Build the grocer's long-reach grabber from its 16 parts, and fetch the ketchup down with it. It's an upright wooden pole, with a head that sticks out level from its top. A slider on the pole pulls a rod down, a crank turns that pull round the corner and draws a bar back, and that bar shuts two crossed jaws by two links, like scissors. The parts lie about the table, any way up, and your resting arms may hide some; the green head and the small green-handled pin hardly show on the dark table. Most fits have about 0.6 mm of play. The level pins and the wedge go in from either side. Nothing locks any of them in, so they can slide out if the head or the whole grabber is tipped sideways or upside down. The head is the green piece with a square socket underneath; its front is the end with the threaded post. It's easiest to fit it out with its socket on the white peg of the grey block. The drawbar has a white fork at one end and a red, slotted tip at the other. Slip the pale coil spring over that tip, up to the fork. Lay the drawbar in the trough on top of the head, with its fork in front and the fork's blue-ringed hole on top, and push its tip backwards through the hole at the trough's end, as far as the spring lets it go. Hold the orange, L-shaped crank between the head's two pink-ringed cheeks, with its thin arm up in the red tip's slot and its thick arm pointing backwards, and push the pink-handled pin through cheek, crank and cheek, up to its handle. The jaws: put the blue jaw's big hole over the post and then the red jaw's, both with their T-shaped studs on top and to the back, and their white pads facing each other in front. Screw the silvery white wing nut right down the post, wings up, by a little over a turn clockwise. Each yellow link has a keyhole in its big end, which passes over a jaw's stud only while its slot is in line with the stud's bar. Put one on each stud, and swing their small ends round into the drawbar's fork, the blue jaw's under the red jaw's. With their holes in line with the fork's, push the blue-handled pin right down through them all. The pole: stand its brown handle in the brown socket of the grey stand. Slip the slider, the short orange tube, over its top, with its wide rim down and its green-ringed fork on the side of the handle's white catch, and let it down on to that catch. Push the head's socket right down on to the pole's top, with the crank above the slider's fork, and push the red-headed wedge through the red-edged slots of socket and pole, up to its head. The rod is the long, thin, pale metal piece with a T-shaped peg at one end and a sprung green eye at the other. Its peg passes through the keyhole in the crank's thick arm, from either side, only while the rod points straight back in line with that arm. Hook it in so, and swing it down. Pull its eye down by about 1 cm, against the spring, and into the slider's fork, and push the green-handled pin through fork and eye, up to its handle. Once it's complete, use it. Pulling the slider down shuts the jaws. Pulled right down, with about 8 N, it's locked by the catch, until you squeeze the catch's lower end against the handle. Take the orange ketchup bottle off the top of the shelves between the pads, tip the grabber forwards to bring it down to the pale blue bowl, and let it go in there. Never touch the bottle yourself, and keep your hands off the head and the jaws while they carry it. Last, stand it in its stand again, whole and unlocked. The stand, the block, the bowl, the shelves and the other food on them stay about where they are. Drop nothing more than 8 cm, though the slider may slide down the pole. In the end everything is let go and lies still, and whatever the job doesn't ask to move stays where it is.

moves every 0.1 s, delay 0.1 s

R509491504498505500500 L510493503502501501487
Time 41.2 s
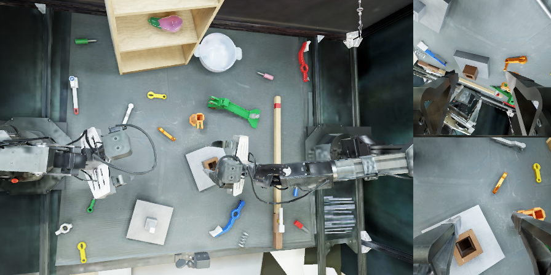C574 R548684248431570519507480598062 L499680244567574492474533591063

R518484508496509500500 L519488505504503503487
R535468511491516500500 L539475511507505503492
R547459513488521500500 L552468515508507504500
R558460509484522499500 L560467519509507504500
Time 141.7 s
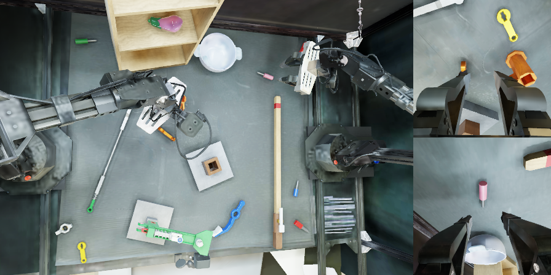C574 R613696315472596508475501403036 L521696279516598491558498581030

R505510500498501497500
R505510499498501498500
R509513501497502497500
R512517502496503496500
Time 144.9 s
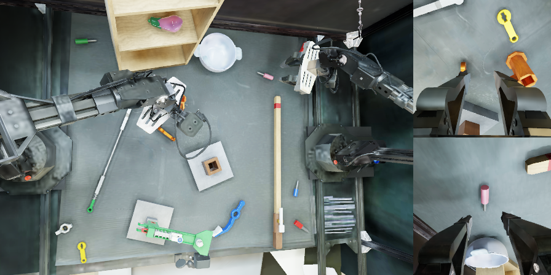C574 R614698316473596508474501403036 L521697278516598491558498582030

R496535498499502498500 L498527467500501500500
R496533498 L499530475
R497528499 L499531485
R499522498 L500526492
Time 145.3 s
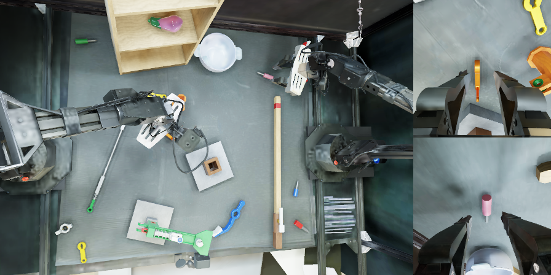C574 R612706317473596509472501404036 L521704270517598491559497581030

R500518498 L500522495
R501514497 L500516495
R502511496 L500513495
R502508496 L499509495
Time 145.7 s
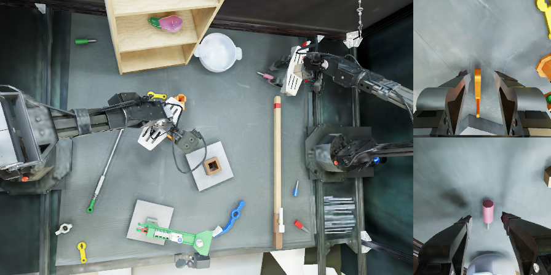C574 R611710317473596509471501404036 L522712269517598491558497581030

R503508496 L498505496
R503508496 L498503496
R503508496 L497502496
R503508496 L497502496
R503508496 L497502496
R503508496 L498502496
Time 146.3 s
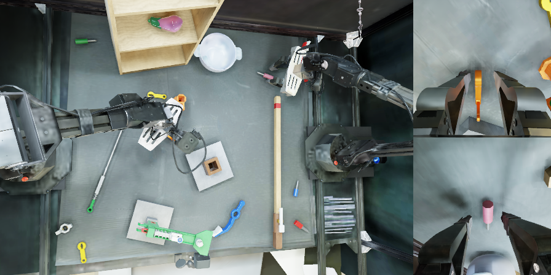C574 R611710317473596509471501404036 L522713269517598491558497581030

R502505498 L498502496
R501503498 L499501497
R501502499 L499501498
R501502499 L499501498
R501502499 L499501498
R501502499 L499501498
R501502499 L499501499
R501502499 L499501499
R501502499 L499501499
R501502499 L499501499
L499501499
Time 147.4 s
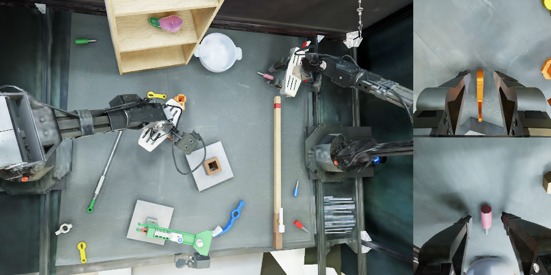C574 R611712316474596508472500404036 L522713269517598491558498581030

hold
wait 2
R500500500499500500469 L499500500500500500469
R500500500500500500469 L499500500500500500469
R500500500500500500482 L500501500501500500482
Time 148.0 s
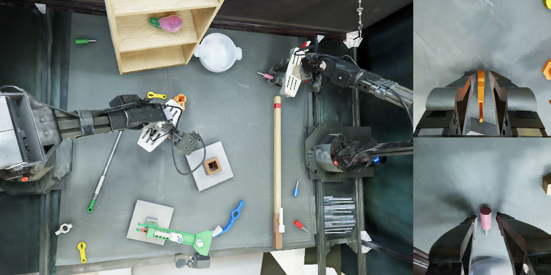C574 R611712316475596507472500404018 L522713268516598491558498581013

R500499501500500501494 L500500500501500500493
R500500500500500501494 L500500500500501500493
R500500501500500500494 L501500500500501499493
hold
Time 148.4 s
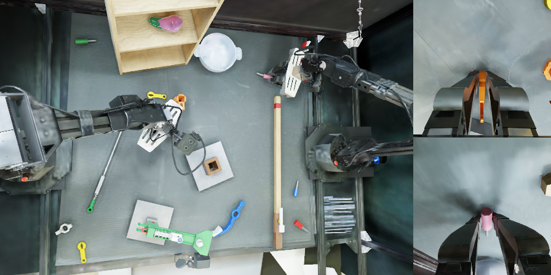C574 R611712316474596507473500404012 L522713268516598491558498581008

hold
hold
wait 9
R500495500 L500495501
R500491500 L500491501
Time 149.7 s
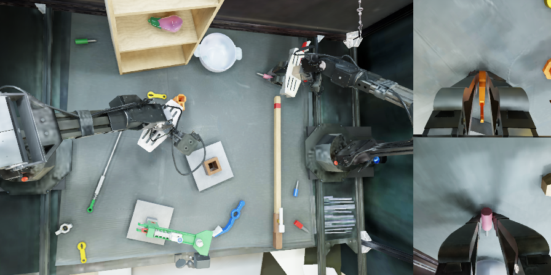C574 R611712316475596507473500404012 L522713268517598491559498581007

R499478501501499501490 L500478501
R497466503503497501490 L502464502
R490466505508488500490 L505455504
R483470507513479499490 L507451505501499497493
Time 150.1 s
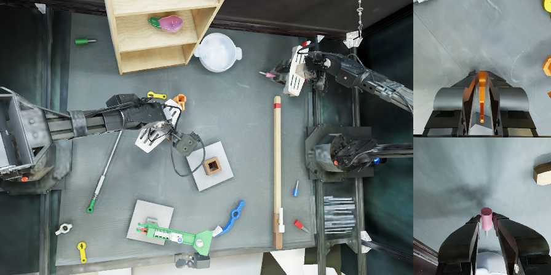C574 R611706316475597507475500403012 L520708267514599490559500581007

R474477506519469498490 L505444507
R467481505522462498490 L503439507
R463483504524460498490 L496433499500498498493
R461482505525460498490 L489429492500497499493
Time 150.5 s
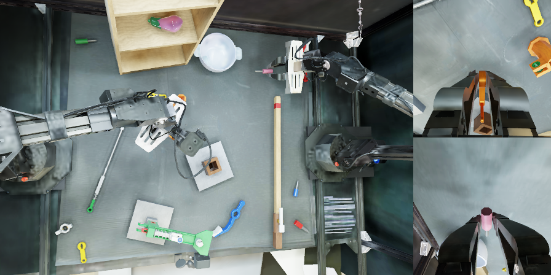C574 R604700317474595517513521403012 L519691267514599490559500580007

R460481502525460497490 L480437474500496502493
R459480500525460497490 L474445459499495504493
R459480497524462497490 L468458448500494505493
R460481496523465498490 L464466446500493506493
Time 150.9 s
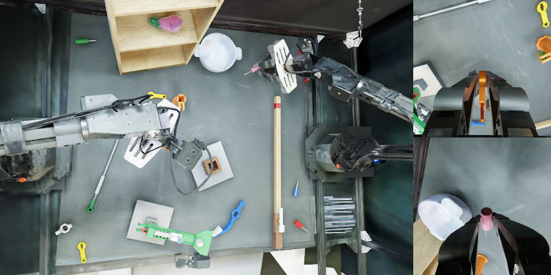C574 R591695317466590529556544430012 L510672257509599489553505585007

R460481493523465498490 L457474447501493506493
R458479491525464498490 L451482449502492507493
R456478486526463498490 L445489454504491508493
R454476484527463498490 L441494458506491508493
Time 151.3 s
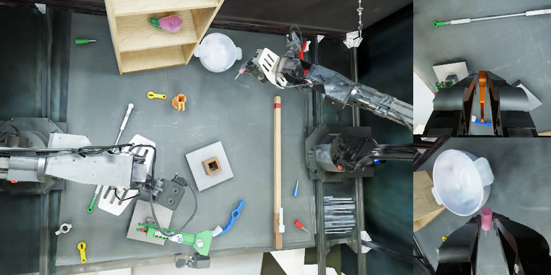C574 R580691315457583535578554468012 L498664239502599489544509589007

R452475481529462498490 L444504462508490508493
R452474479529462499490 L449512463509490507493
R452474476530463500490 L472528464508492505493
R452475474530464500490 L492541464507495503493
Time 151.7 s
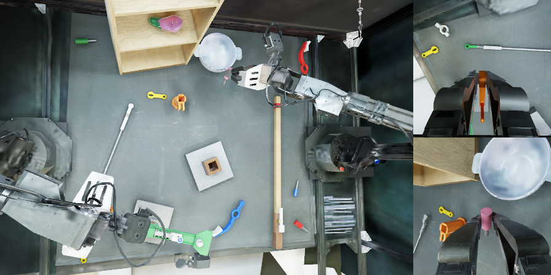C574 R564684308441572537581550531012 L476666221492600498529505596007

R452475470531464501490 L514551468505497501493
R452475467532464501490 L525554471503499500493
R453475464533465502490 L529543479
R453476461533465503490 L529531485
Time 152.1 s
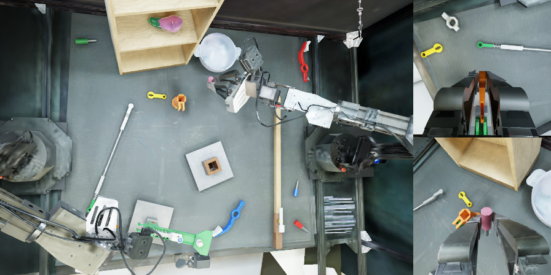C574 R549678298427560533557528577012 L480683210489599502526501597007

R454478458534466504490 L526516490
R455479456534466505490 L526505492
R457481453533468507490 L519498496
R457482451532469508490 L513497499
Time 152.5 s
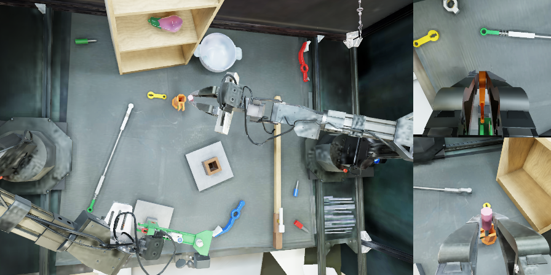C574 R534674285415548520517489598012 L486690206488599503526500597007

R459486447532470509490 L510497499
R461488446532470510490 L509497499
R463492444532470512490 L509497500
R465495443532470513490 L508496500
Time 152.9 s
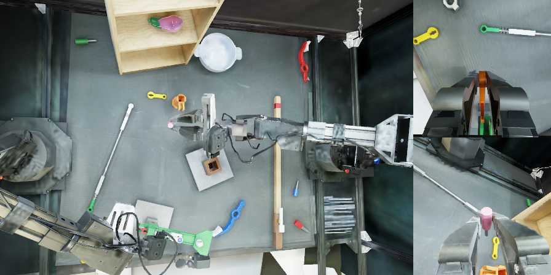C574 R522673270408538505486455588012 L486690206488599503526500597007

R468499439532470514490 L508496500
R472502437532470515490 L509496500
R477504433531470517490 L508496500
R481506432530470518490 L508496500
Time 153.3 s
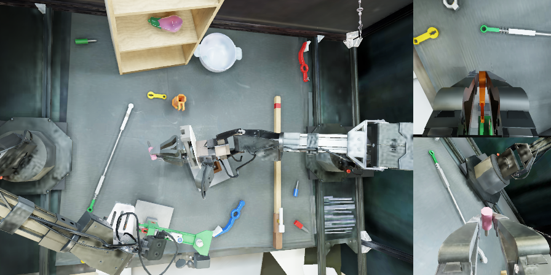C574 R510678248406527480467418546012 L487690206488599503526500597007

R487507432528471519490 L508496500
R492508432526471520490 L508496500
R496504444519477517490 L508496500
R499499456513482514490 L508496500
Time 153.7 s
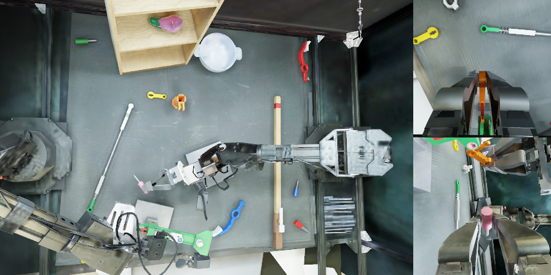C574 R506686225413520456476403503012 L487690206488599503526500597007

R499493475506490509490 L506497500
R499488488502496506490 L505497500
R498485494500499504490 L506498500
R498485496499500503490 L505498500
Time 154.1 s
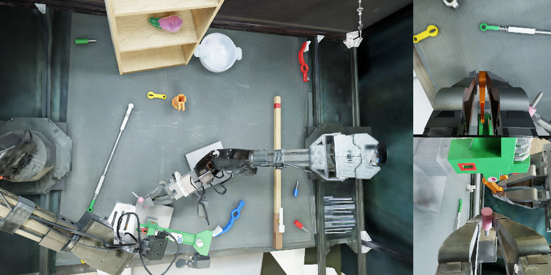C574 R507688218417519447484402491012 L487690206489599503526500597007

R498485497498500503490 L505498500
R498485497498500503490 L505498500
R498485497499500503490 L505498500
R498485496498500503490 L505498500
R498485496498500503490 L505498500
R498485497499500503490 L504498499
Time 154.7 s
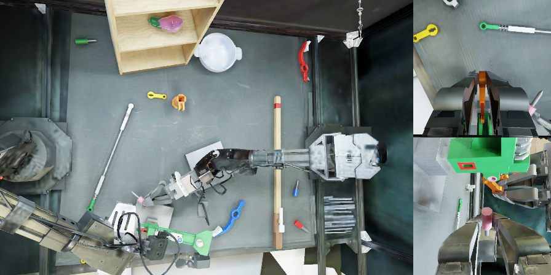C574 R506688218417518448484402491012 L488690206489599503526500597007

R499486496499499503490 L502499500
R499486497499499503490
R499485496498500503490
R498485496498500503490
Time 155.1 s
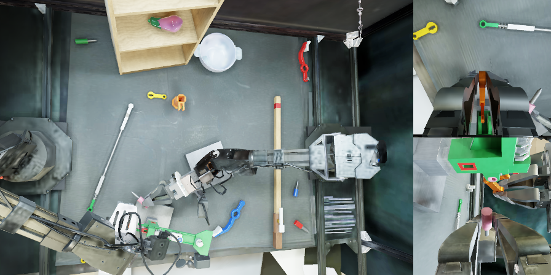C574 R506688218417518447484402491012 L488689206490599502525500597007

R498486497498500503490
R499486496499500503490
R499485496499500503490
R499485497498500503490
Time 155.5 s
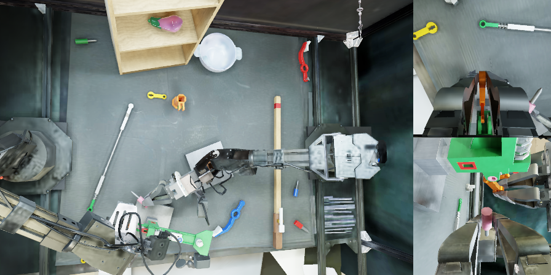C574 R506688218417518448484402491012 L488689206490599503525500597007

R498485497498500503490
R499486496499499503490 L502501501
R499486497 L504502501500501499493
R499486496498499503490 L506503502501501498493
R499486497498500502490 L508502502
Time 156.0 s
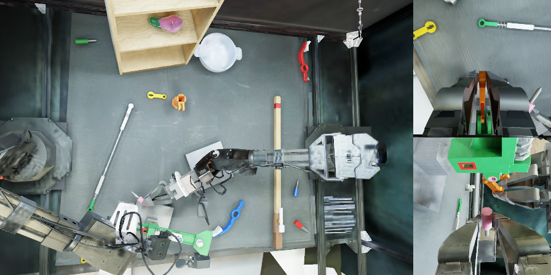C574 R506688218417518447484402491012 L489690207490599503526500597007

R499485496498500502490 L507502501
R499485496 L505501500
R498485497498500503490 L503500500
R498485498498500503490 L502500499
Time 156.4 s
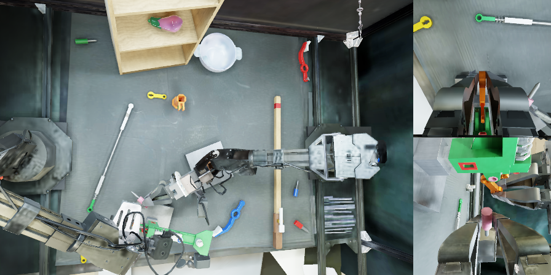C574 R506688218417518447484402491012 L491690207492600504526499596007

R498485497498500503490
R499485497499500503490
R499485497498500503490
R498484497498500503490
R499485496
R499485496
R499485497498500503490
R499485496498499503490
R498485496
R499485497
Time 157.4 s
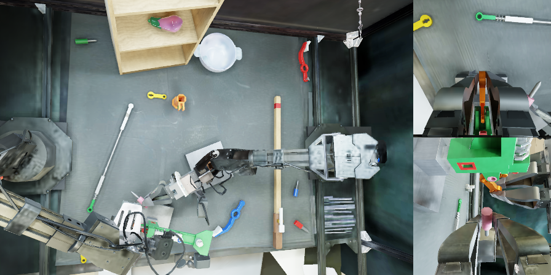C574 R506688218417518447484402491012 L492690207492600504526499596007

R499485496
R499485497
R499485497
R499485497
R499485496
R499485497
R498487497
R498487498
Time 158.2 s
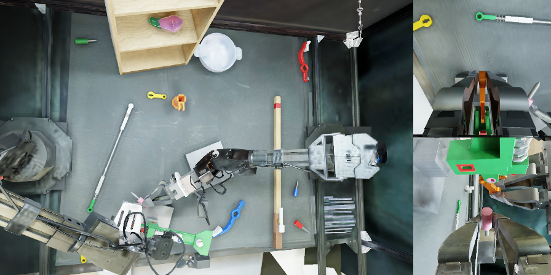C574 R506688217417517447485401492012 L492690207492600503526499596007

R499489498
R499490499
R499489498
R499490499
R499489498
R499489499
R500492499
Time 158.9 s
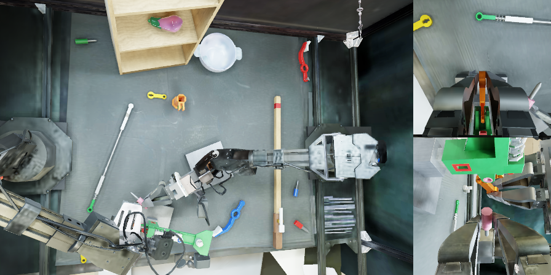C574 R506687217417516447485401493012 L492690207492600503526499596007

R500493498
R500493499
R500493499
R500494498
R500495499
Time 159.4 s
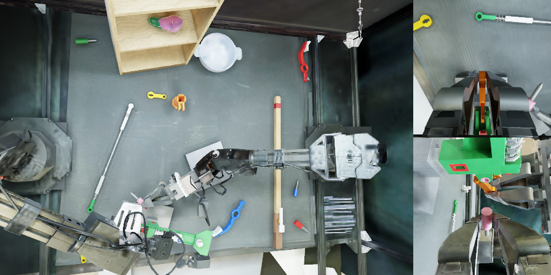C574 R506686217417516447486401493012 L492690207492600504526499596007

R500497499
R500498499
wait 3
L501500500
L502500500
L505499499500500501493
L508499498
L509499498500500502493
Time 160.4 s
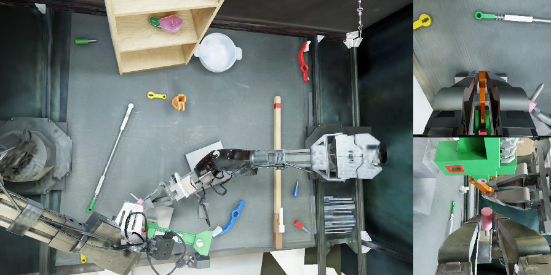C574 R506685217417515447486401493012 L492690207491600504527499596007

L508499497
L508499498499499502493
L506499498
L504499499
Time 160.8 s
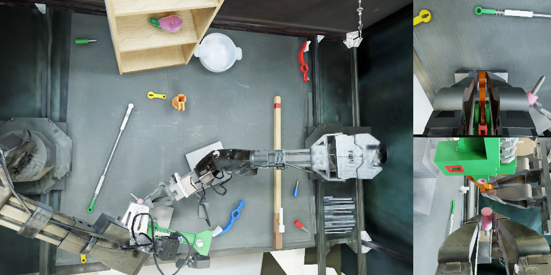C574 R506685217417515447486401493012 L495690206489599504527500596007

L503499500
L503499500
L502499500
hold
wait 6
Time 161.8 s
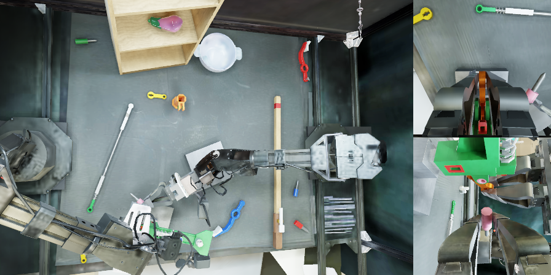C574 R506685217417515447487401493012 L495690206488599503527500596007

R500499505498502498490
R500497511495504496490
R500493523488509491490
R501492532482513488490
R501493541475516485490
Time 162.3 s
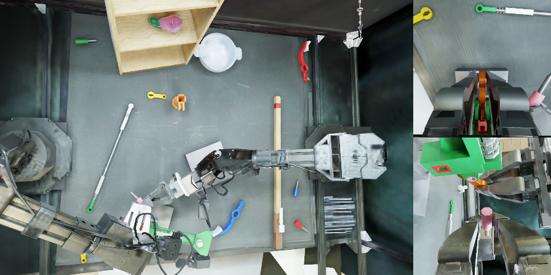C574 R506682219415515449481402503012 L496690206488599503527500596007

R502494543470517484490
R503496532465516484490
R503498520463515485490
R503502506461513487490
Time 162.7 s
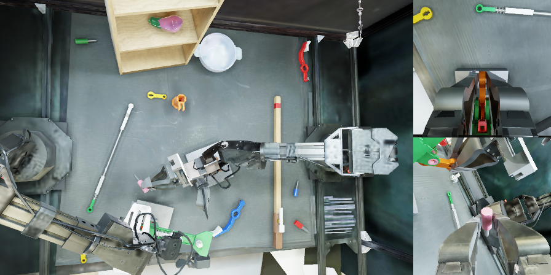C574 R506678230409514460468416544012 L496690206488599503527500596007

R503504499459511487490
R503505494459510488490
R503505492459509489490
R504505493460509490490
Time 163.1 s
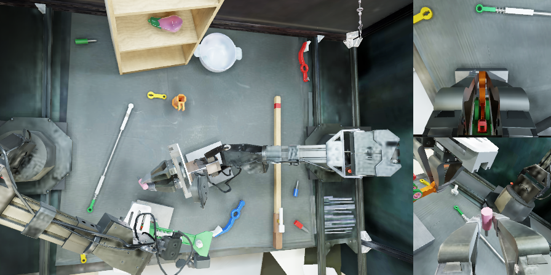C574 R506677231406510468467455583012 L496690206488599503527500596007

R504506495462508491490
R503507497465508492490
R504509497467507492490
R504510497467507492490
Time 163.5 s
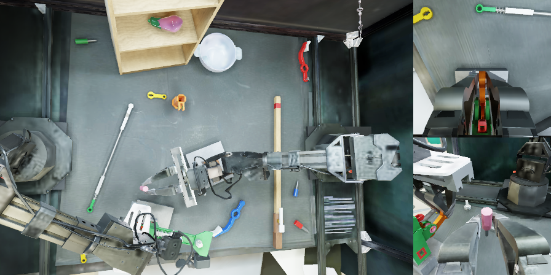C574 R506676228404505474474503597012 L496690206488599503527500596007

R504511497467507492490
R505512498466507492490
R505513498465507492490
R505514499465508493490
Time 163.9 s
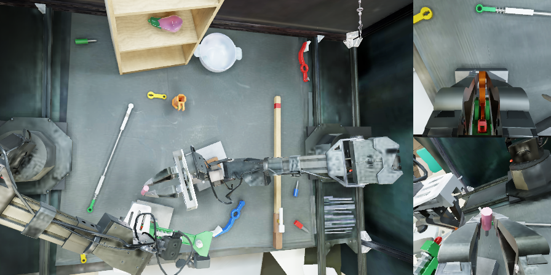C574 R507675227402502481484546587012 L496690206488599503527500596007

R505515500467508493490
R506517499469507494490
R506518500470506494490
R506519500472506495490
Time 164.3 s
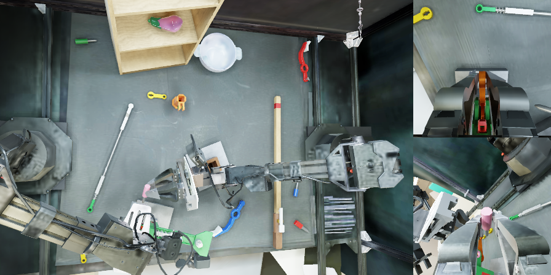C574 R507675227401501489495580559012 L496690206488599503527500596007

R506521499474506495490
R506522497476506495490
R506524496476505495490
R506525495478505496490
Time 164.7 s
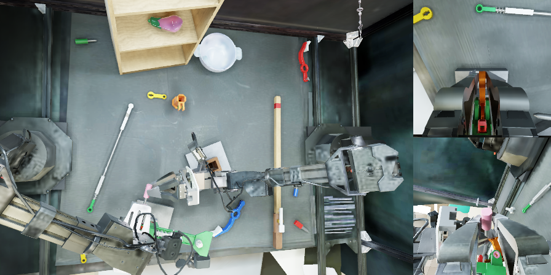C574 R508676227400501497501596526012 L496690206488599503527500596007

R507526495479505496490
R505528491484504496490
R503530487490502497490
R500529485496501497490
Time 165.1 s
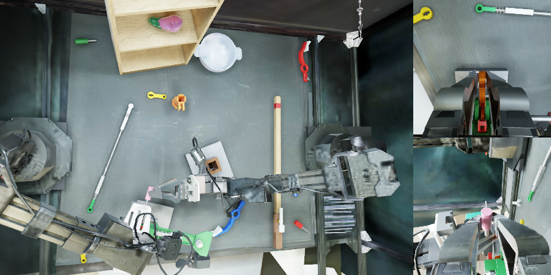C574 R509678226400503502503600501012 L496690206488599503527500596007

R498523486
R499518491
R500515496503499498490
R500513499504499498490
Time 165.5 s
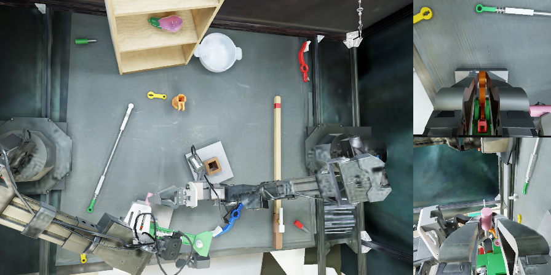C574 R509683221400504503504600495012 L496690206488599503527500596007

R500513500504499498490
R501512499503499498490
R501513500503499498490
R501513500503499498490
R501513500503500498490
R501513500503500498490
R501513500503499498490
R501512500504499498490
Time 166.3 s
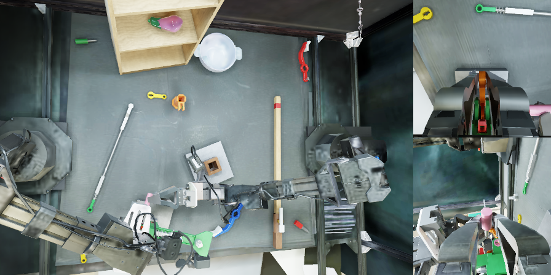C574 R509683221400504503503600495012 L496690206488599503527500596007

R501512500503499498490
R501512499503499498490
R501520500504499496490
R502527500504499495490
R502526500504499496490
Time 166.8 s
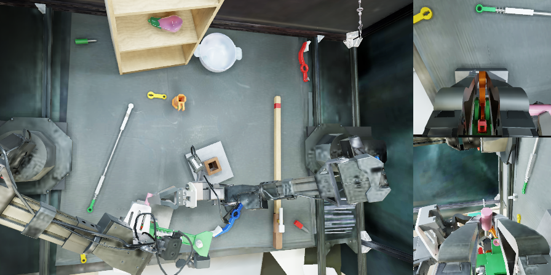C574 R509684221400504503504600495012 L496690206488599503527500596007

R501519500504499497490
R501514500503499498490
R501512500503499498490
R500505500503499499490
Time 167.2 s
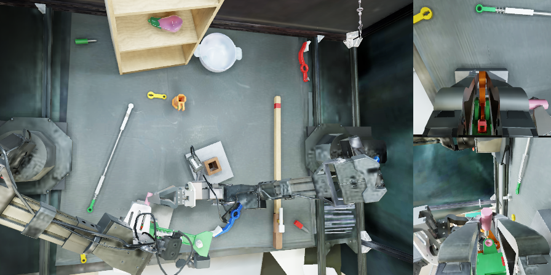C574 R509687221400506503505600496012 L496690206488599503527500596007

R500498500502500500490
hold
hold
R500501499503499500490
R500500499503499500490
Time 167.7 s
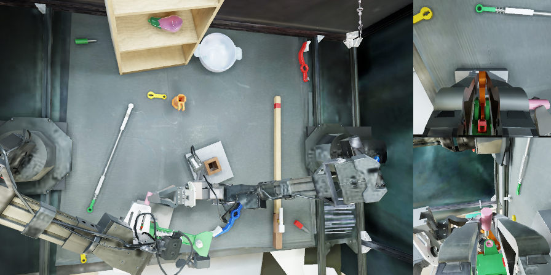C574 R509686221400506503505600496012 L496690206488599503527500596007

hold
hold
hold
hold
hold
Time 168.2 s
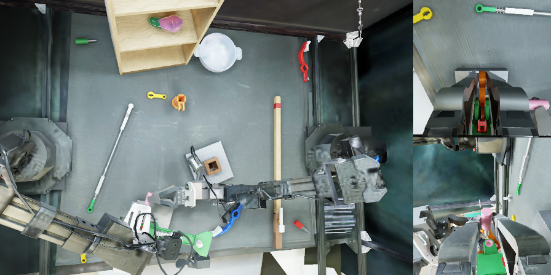C574 R509686221400505503505600497012 L496690206488599503527500596007

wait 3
L500499500
L500498500
L500496500501501500493
L500494500
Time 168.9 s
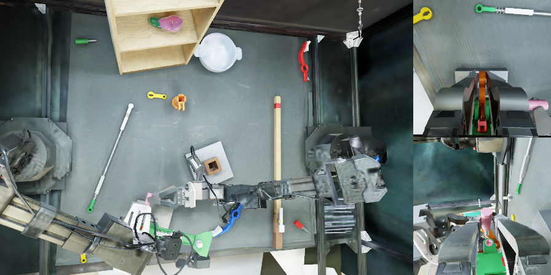C574 R509686221400505502505600498012 L496690206488599503527500596007

L500493500501501500493
L500493500
L500493500501501500493
L500494500
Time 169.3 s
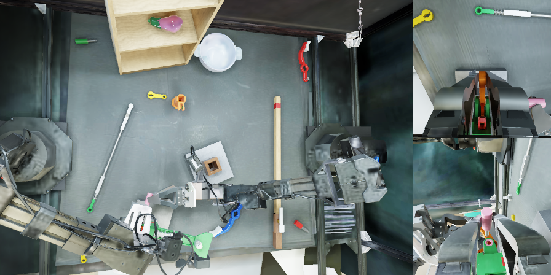C574 R509686221400505502505600498012 L495688206487599504527500596007

L499495500
L499496500
L500496500
L499497500
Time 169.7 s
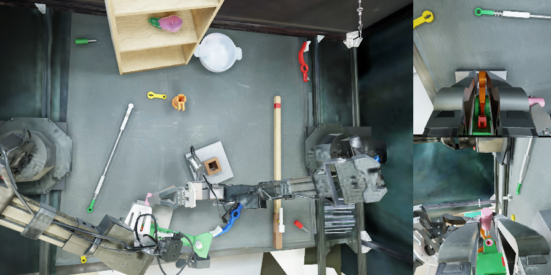C574 R509686221400505502505600498012 L495688206487599505527499596007

L499497500
L499497500
L499497500
L500496500
L500496500
L500498499
L500498500
L500498500
L500498500
L500497499
L500497499
hold
